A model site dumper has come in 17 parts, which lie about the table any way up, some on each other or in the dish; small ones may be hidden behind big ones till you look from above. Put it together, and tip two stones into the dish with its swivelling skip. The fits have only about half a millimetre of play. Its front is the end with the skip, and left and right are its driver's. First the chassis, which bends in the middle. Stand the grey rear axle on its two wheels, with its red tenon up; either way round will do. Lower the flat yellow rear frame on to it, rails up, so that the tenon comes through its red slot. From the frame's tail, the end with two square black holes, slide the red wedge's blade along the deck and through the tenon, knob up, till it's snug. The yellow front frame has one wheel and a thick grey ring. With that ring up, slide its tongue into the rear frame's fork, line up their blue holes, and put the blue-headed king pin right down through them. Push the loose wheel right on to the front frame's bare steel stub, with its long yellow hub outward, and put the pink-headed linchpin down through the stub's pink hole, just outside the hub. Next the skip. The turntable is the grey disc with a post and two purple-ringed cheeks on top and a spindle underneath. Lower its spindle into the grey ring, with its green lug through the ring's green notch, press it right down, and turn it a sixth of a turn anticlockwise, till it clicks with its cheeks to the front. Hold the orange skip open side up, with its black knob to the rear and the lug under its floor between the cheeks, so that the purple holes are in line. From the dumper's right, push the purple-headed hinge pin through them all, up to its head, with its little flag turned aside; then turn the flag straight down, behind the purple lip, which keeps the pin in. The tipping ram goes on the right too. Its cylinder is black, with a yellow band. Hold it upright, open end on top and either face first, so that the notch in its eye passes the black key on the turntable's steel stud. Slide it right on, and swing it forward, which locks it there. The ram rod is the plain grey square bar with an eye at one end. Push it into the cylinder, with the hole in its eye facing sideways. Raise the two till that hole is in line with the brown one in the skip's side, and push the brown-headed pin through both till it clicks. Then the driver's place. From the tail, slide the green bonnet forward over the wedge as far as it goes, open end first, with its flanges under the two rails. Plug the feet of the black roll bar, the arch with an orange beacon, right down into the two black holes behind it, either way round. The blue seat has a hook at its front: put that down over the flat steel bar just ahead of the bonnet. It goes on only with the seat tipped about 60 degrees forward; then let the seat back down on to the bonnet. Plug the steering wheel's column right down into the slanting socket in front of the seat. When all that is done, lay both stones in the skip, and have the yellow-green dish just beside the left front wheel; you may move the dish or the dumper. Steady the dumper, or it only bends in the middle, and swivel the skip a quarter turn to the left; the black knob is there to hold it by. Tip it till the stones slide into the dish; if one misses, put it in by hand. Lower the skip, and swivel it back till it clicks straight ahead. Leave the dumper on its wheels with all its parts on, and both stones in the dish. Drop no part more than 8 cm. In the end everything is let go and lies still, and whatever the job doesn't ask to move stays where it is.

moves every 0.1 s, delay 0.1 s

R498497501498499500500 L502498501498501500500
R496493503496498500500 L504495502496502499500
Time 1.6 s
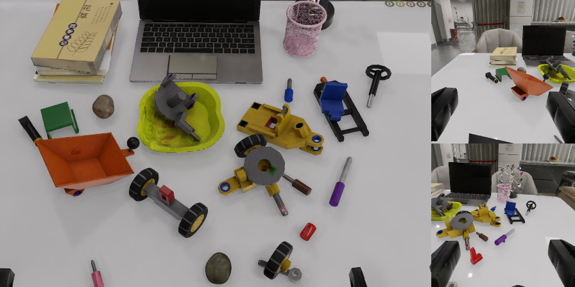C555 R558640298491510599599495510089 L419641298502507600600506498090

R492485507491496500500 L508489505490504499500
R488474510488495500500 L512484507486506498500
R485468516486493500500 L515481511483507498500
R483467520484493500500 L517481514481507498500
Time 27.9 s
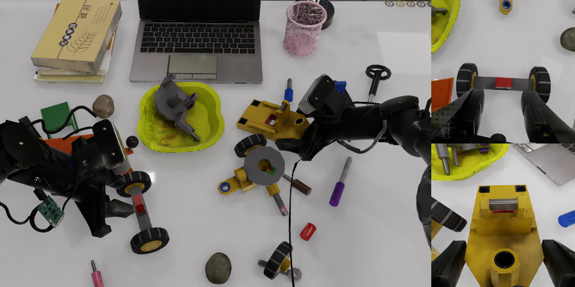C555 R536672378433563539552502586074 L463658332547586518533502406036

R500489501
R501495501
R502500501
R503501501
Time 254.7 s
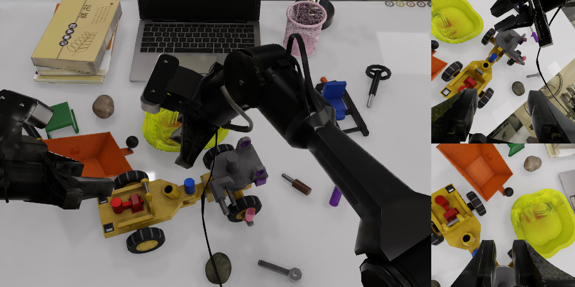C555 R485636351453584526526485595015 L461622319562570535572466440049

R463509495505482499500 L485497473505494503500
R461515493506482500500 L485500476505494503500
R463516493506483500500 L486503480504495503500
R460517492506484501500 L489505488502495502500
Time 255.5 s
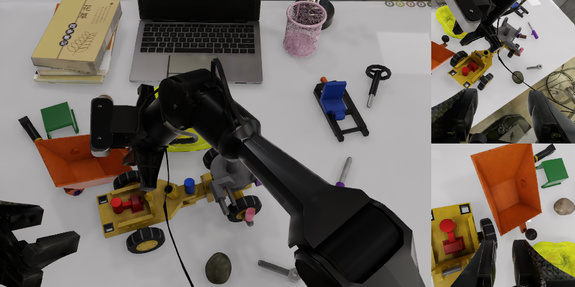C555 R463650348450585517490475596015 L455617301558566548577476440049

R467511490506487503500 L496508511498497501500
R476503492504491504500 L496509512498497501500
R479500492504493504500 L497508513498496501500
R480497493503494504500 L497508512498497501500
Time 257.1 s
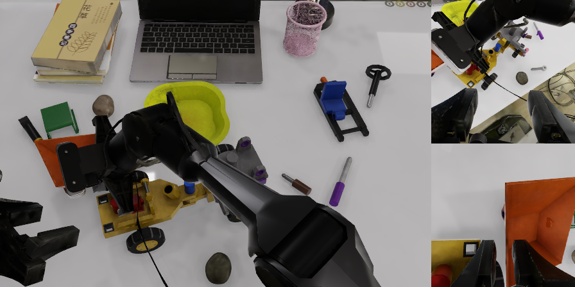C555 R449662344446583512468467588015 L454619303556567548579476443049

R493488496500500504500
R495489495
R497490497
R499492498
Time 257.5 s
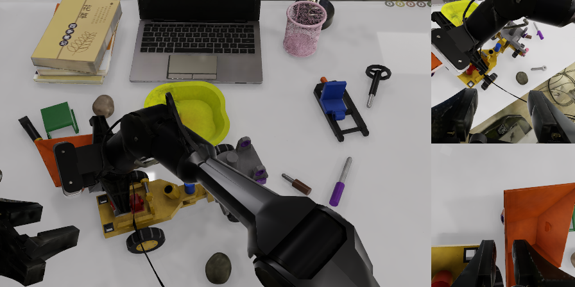C555 R447661343444582511468466589015 L454619303556567548579476443049

R500495499
R500499500
hold
hold
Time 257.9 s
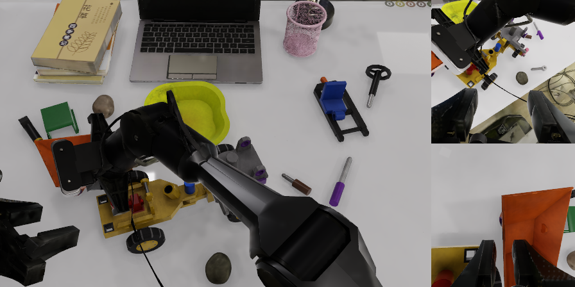C555 R447659343443581512469465588015 L454619303556567548579476443049

hold
R497504501500499499500
R494506503499498498500
R490512504498497498500
R489518504497497496500
R491521502497498496500
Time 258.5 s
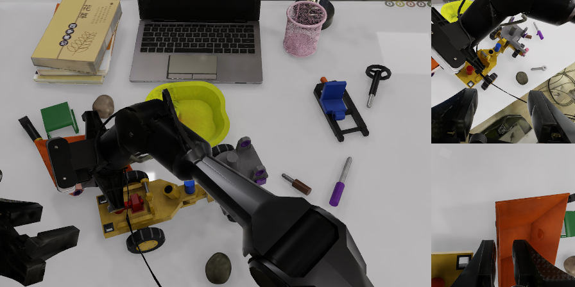C555 R444660344443581511467465588015 L454619303556567548579476443049

R493519501498499497500
R497513501
R499508501
R500504501
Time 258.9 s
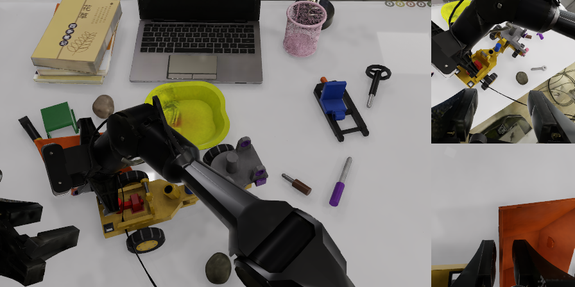C555 R441665344444582508465467588015 L454619303556567548579476443049

R501502501
R501502501500501499485
R501502500500501498485
R502502501
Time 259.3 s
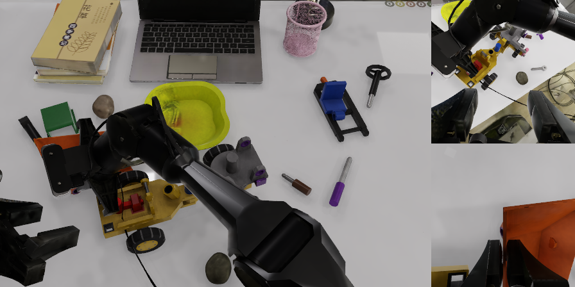C555 R441665344444582508465467588003 L454619303556567548579476443049

R502502500
R502502500
R502502501
R502502500
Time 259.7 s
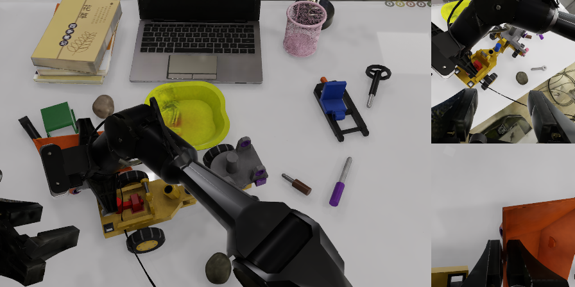C555 R441665344444583509465467588003 L454619303556567548579476443049

R502502500
R501493499
R501483499
R501476499
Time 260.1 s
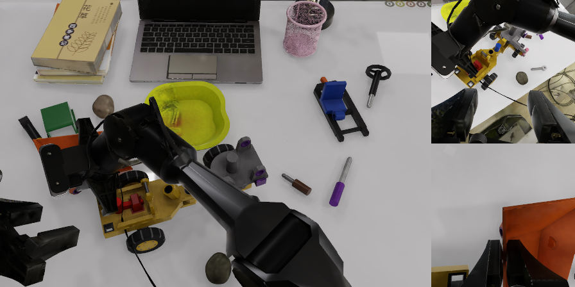C555 R441665344446583508465468588003 L454619303556567548579476443049

R500470500
R498474501501500503498
R498480502502500503498
R497487502502500503498
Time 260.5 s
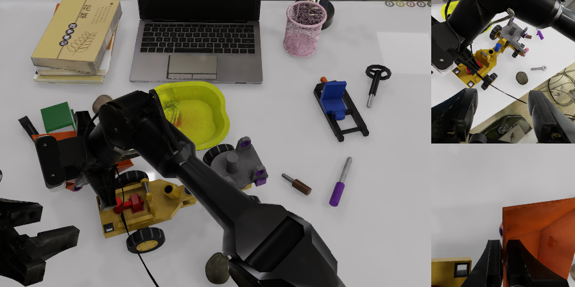C555 R442660344447585507465471589003 L454619303556567548579476443049

R497490502502500503498
R497489502502500503498
R496489502502499503498
R497489502502500503498
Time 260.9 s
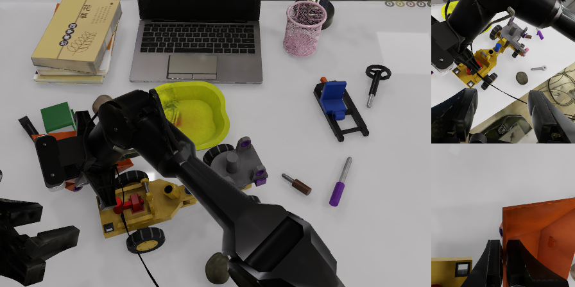C555 R442660344447585507465471589003 L454619303556567548579476443049

R498491501502500503498
R499495500
R498494501
R498494501
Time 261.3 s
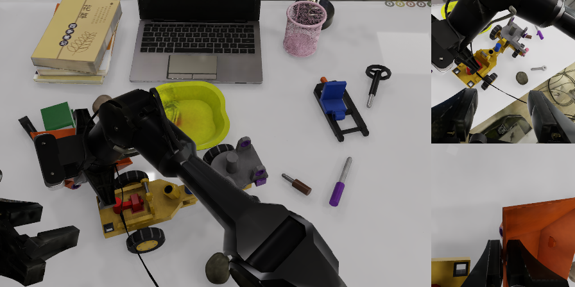C555 R442659344446584508465469588003 L454619303556567548579476443049

R499496500
R499496500
R500498501
hold
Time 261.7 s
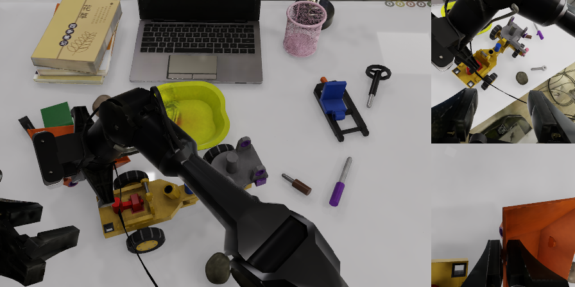C555 R441657344445583509465468588003 L454619303556567548579476443049

R500502500
R500502500
R500502500
R500502500
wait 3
R500502500
R501502500
R501502500
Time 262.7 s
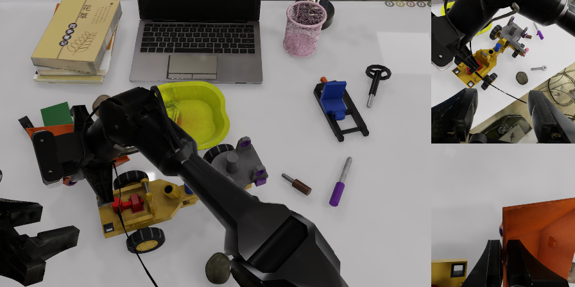C555 R441657344445583509465467588003 L454619303556567548579476443049

R501502500
R501502500
R500497500499501500498 L496502503502499503500
R500493501499503501498 L492504507503498505500
R500480503498507503498 L483509516507496510488
R500468505498511506498 L475512523511495514488
R501456505498514508498 L471512527513494516493
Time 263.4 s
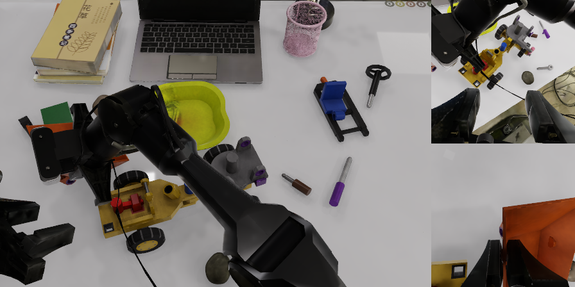C555 R441655344444582509470469590003 L451620305551569551581481444041

R503452506498516509498 L470511528514495517500
R504455506499514508498 L474508524512495515500
R504452505500513509498 L474507523511496515500
R505450505499514510498 L473506522512496516500
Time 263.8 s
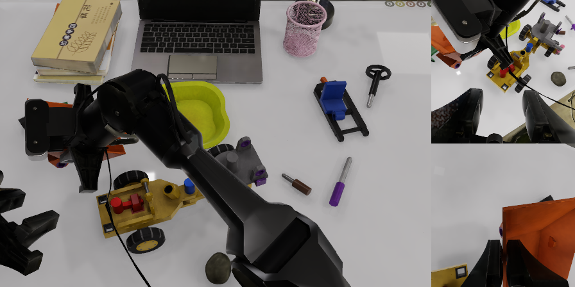C555 R441643346439578515487471595003 L444624311539569561584501446038

R505452505500514510498 L474504521511497515500
R505449505498515511498 L472503522513497517500
R505447505498516513498 L470502524514498519500
R504457505499513511498 L475500520512498516500
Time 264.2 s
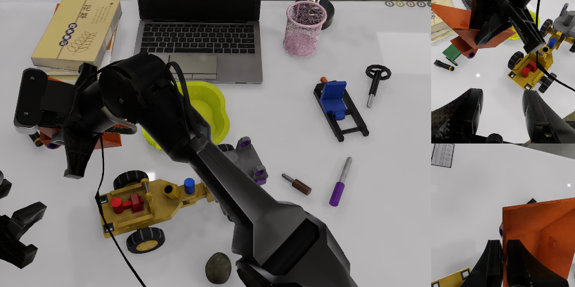C555 R441630346435573521504475597003 L437627316528568568584518448038

R502465506497514512498 L474498520513499518500
R499470507495515513498 L473496521515499520500
R496474510492516515498 L471494522517500523500
R494477511491517517498 L471492523517501525500
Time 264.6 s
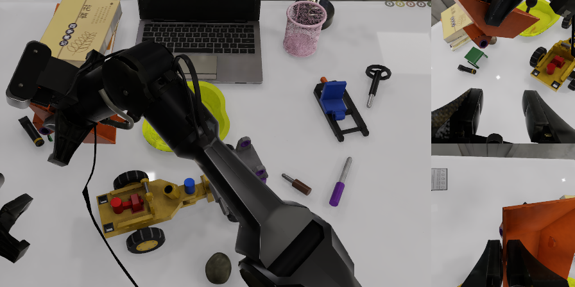C555 R442623347431568526521484597003 L431629321518564575579536450038

R493478512491517518498 L473490522517502525500
R493480512491517519498 L476488521518503525500
R495481511491517519498 L480486519518505525500
R496480512491517520498 L483484518518506526500
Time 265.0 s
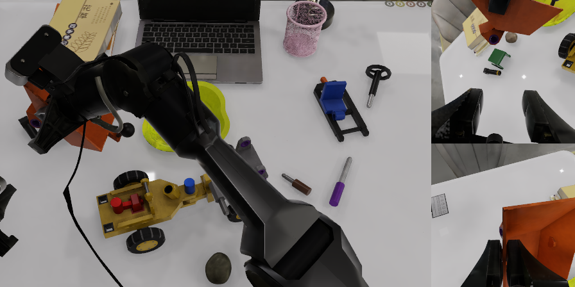C555 R440621349427562529539503592003 L424629326506557582566559454038

R497478512491517520498 L486482517518507526500
R499479512491517520498 L489481516518508526500
R500480511491517519498 L493480515518509525500
R502481512491517519498 L497480513518510525500
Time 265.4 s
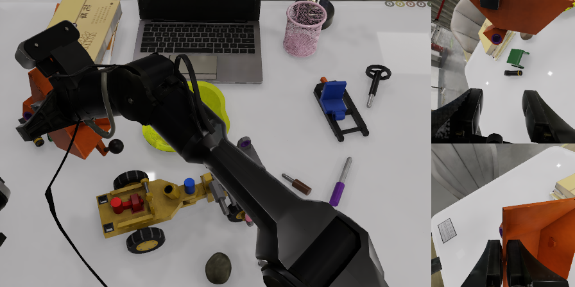C555 R439620350424555534553523582003 L420628330500547588547578458038

R503481512491517519498 L501480512518512524500
R504481511491517520498 L505480510518513524500
R506481511491517520498 L509480509517514523500
R507482512491517520498 L513480507517515523500
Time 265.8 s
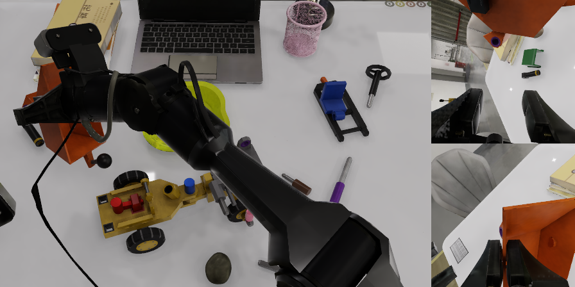C555 R440619352422549540561544566003 L419627332501536593524590464038

R509482512492517519498 L517481505517516522500
R511483512492517519498 L520482503517517521500
R513484512492517519498 L523484501516518521500
R514484512493517520498 L526485499516519520500
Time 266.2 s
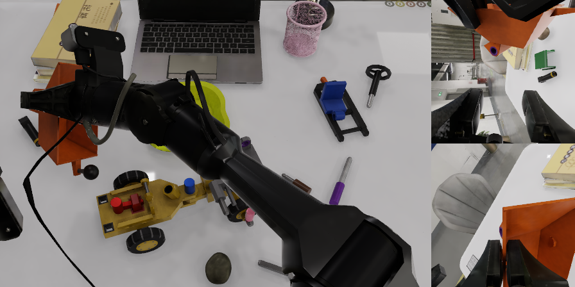C555 R442619353423543547563563546003 L422625333508526596499596474038

R515485512493517520498 L529487496516520519500
R517486511493517520498 L531489493515520518500
R519487511494517519498 L534491490515521517500
R521487511494517519498 L535493488514521516500
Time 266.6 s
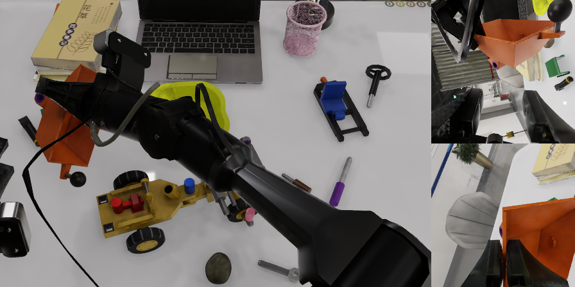C555 R447620354424537554556579524003 L429625332521518596476596487038

R522488511495517519498 L534495486513521515500
R524489511496517519498 L533497485512520513500
R525490510496517518498 L528497487510517510500
R527491509496517518498 L522496490508514507500
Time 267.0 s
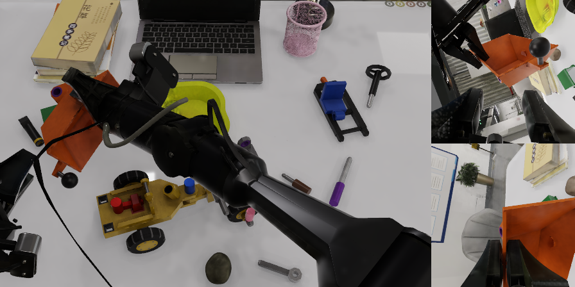C555 R453621355429531563543590503003 L438626329536514592460591502038

R528492509497517519498 L515494493505509503500
R528494508497517518498 L510493496504506500500
R527496507498515518498 L508493497503505499500
R524497505500513517498 L507493497503504499500
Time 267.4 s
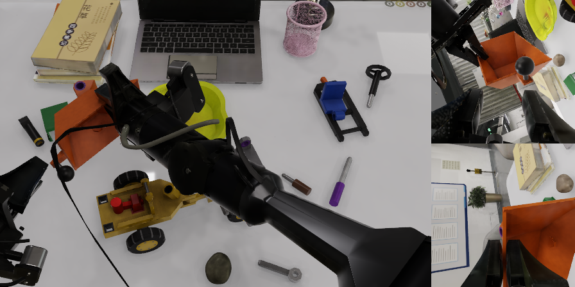C555 R461622356436526572522596485003 L440626327542513590455589508038

R516495505503509512498 L507493497503504499500
R513494504505507512498 L507493498503504498500
R512493502505505512498 L506494498502503498500
R510493501505504511498 L504496499
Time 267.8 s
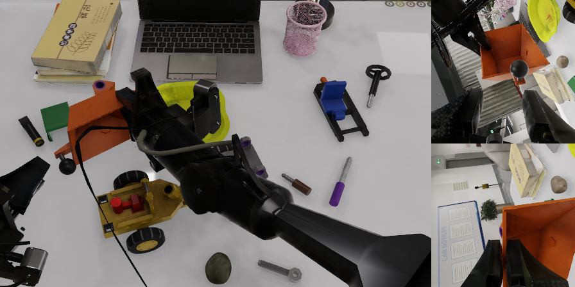C555 R467624356441521578503597476003 L442625327544512589456589510038

R508492500506503510498 L501498500
R506491499506502509498
R505491498507501509498
R504491498507501507498
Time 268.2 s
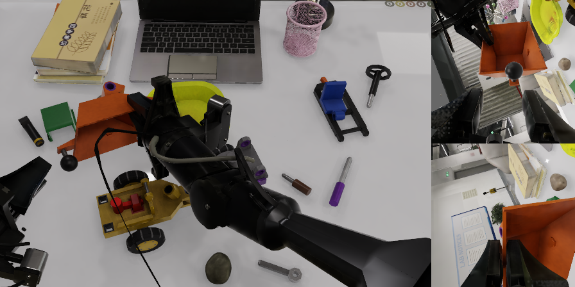C555 R471625355443517580489595472003 L442625326545511589457589511038

R503492498507500506498
R502492497507500506498
R500491498508499504498
R498489500509499502498
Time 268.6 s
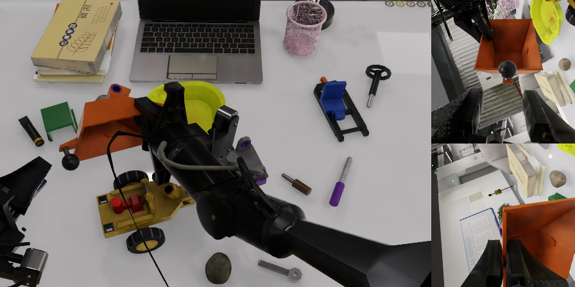C555 R473626354444515581480593469003 L442625326545511589457590511038

R496489500509498500498
R496489501509498499498
R496489501509498498498
R496489501510498498498
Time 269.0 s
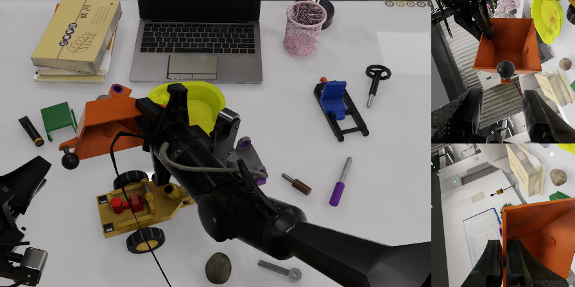C555 R473626353444514582478593469003 L442625327545511589457589511038

R497491501509498498498
R498494501506499499498
R498499501
R499502501
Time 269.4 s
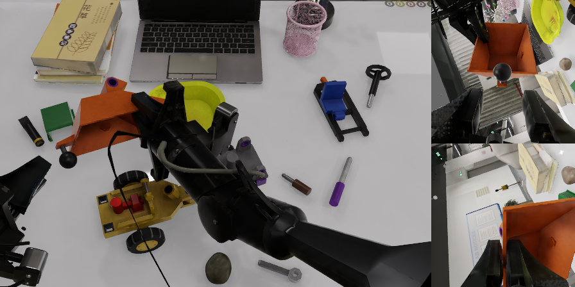C555 R472623353442508581479595476003 L442625327545511589457589511038

R500503501
R500503501
hold
hold
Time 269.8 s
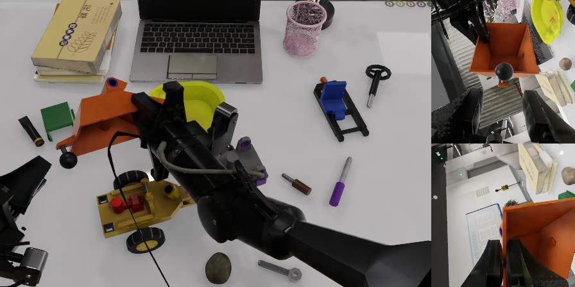C555 R472623354442508581480595477003 L442625327545511589457589511038

hold
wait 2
L502501505
L503501511
L505502518499500500500
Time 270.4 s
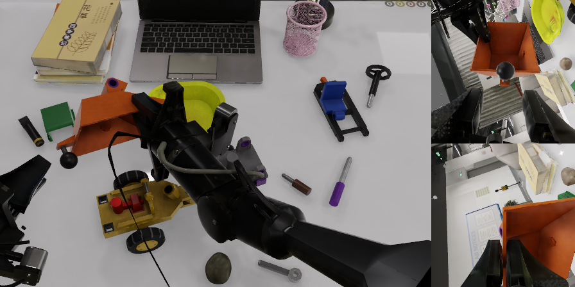C555 R472624354442508581480595476003 L442625327545511589457590511038

L507503519
L507503516
L506503513
L505502511
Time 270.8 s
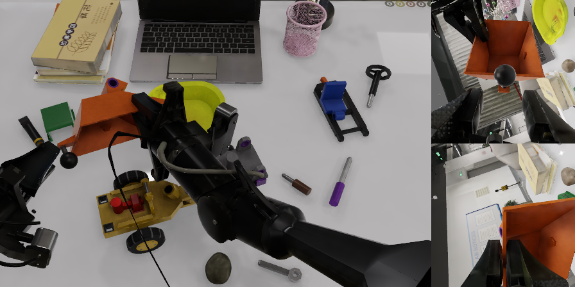C555 R472624354442508581480595476003 L444625333545511588458590510038

L505501510
L505500509
L505500506
L505500505
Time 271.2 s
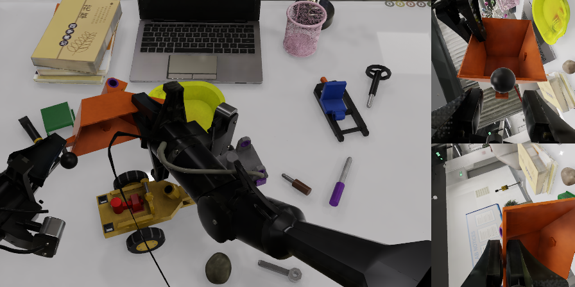C555 R472624354442508581480595476003 L445626336545512589458590509038

L505500505
L504499505
L503499502
L503498500
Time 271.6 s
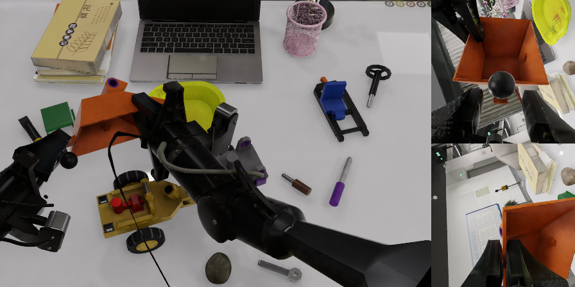C555 R472624354442508581480595476003 L446627338544512589458590509038

L503498499
L503498499
L502498499
L502498499
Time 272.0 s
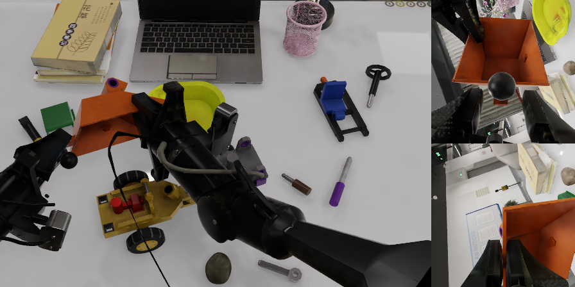C555 R472624354442508581480595476003 L446627338545512589457590509038

L502498499
L501498499
hold
hold
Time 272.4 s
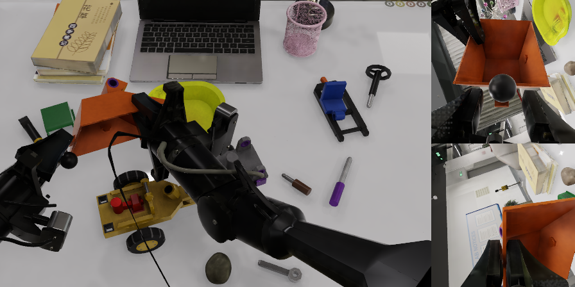C555 R472624354442508581480595476003 L447626338545512588457590510038

hold
L501499500
L502498501
L502498501
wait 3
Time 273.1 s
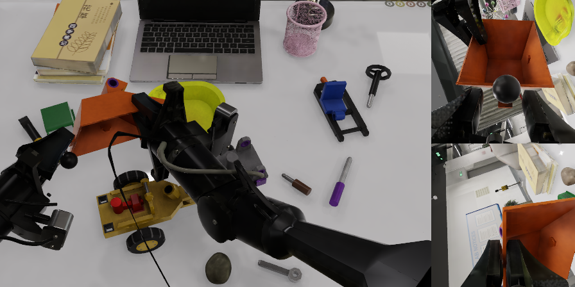C555 R472624354442508581480595476003 L447626339545512588457590510038

L500501500499500499462
L500501500499500499462
L500501500499500499476
L500500500500500499487
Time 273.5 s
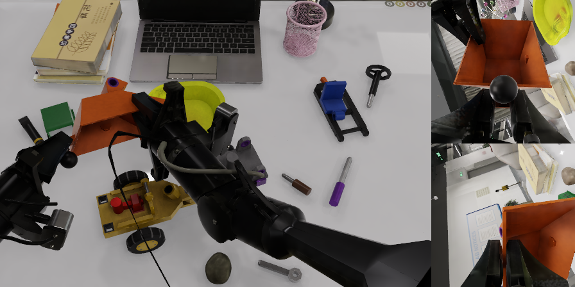C555 R472623354442508581479595476003 L447626339545512589457590510013

L500500500500500499487
L501500500500500499487
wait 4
R499500500500500499514
R499500500500500499514
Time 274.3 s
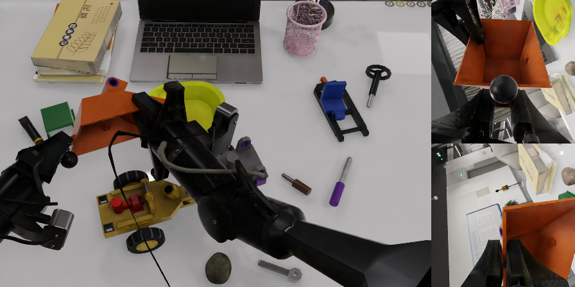C555 R472623354442508581479595477004 L447626339545512589457590509014

R499500500500500500510
R500502499
R500503499 L499498500
R499503499 L499498500
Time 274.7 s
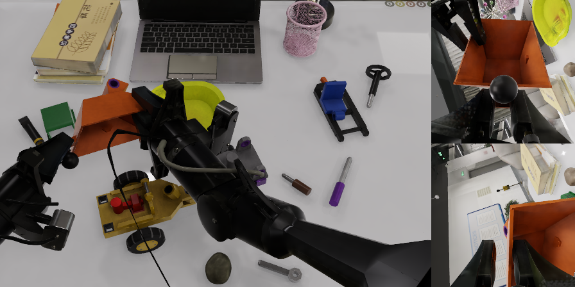C555 R472622354443507582479595478016 L447627339545513588457590509014

R499503499 L499498500
R499503499 L500498500
R500503499 L500498500
R500502498 L501498500
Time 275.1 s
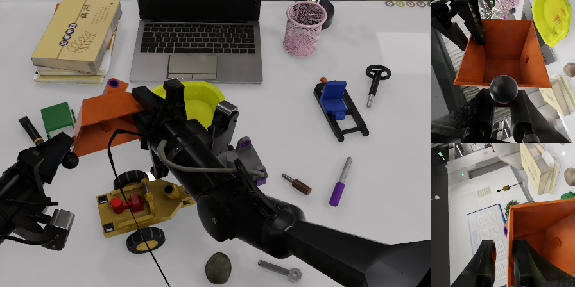C555 R472623354443507582479595477016 L447627339545513588458590509014

R504502493 L501498499
R508501488
R511499485
R510496485
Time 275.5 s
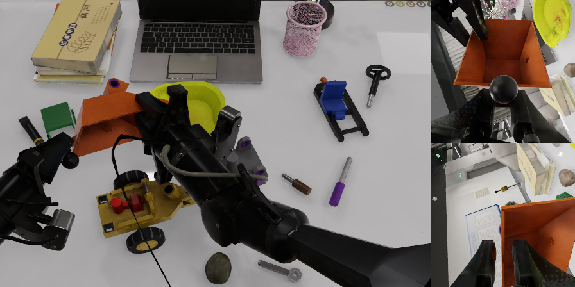C555 R474624351443508582480595476016 L448627339545513588457590509014

R509495487
R507497489
R506498490
R504499493
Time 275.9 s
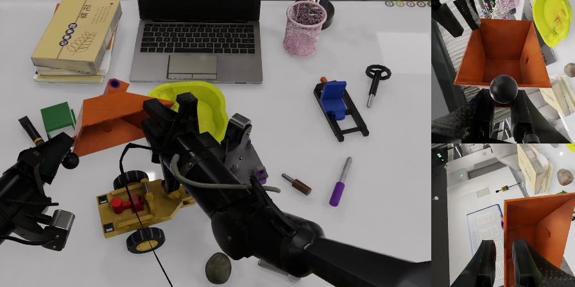C555 R477623348443508582479595477016 L448627339545513588457590509014

R504499493
R504499493
R505499492
R503500494
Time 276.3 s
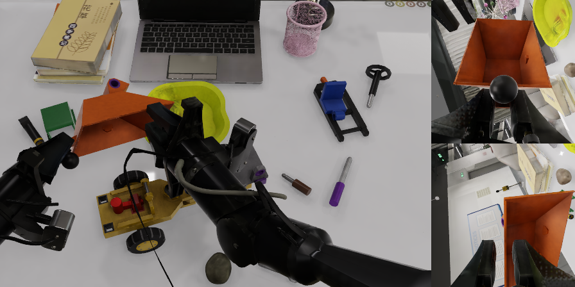C555 R478622346443507582479595477016 L448626339545512588457590509014

R502500496
R500501498
hold
hold
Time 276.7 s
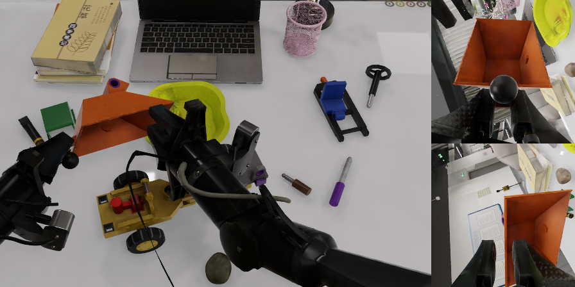C555 R479622345443507582478595477016 L448626339545512588457590509014

R503500502501500497500 L497498506499498499490
R507500504501501495500 L494496511497496498490
R514499508500502490526 L489491522494491494490
R521499513499504486526 L483490530490486491490
R528501516498504482514 L480492535486483488490
